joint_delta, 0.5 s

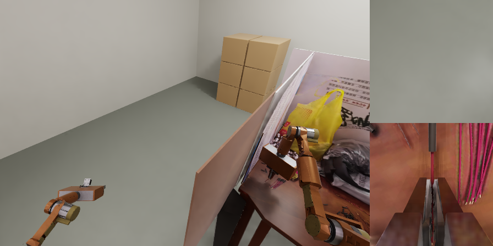R joints 142 -89 -55 -63 -13 105 41, 671 -426 40, 1 0 -100, -84 -55 -1, 0. L joints 73 99 -93 -83 9 46 -17, 651 451 -25, 73 -1 -68, 0 -100 2, 84. Base. Camera 116 -1 753, 82 0 -58, 0 -100 0

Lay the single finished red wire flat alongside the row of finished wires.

R498502504520501483498499 B500500500
